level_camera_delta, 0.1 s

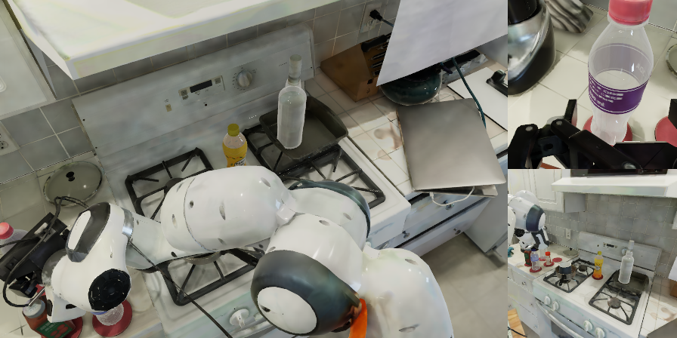R -479 788 366, -73 53 42, 50 0 87, 86. Camera 959, 0 79 61, 100 0 0

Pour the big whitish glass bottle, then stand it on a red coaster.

R497499501500500500500
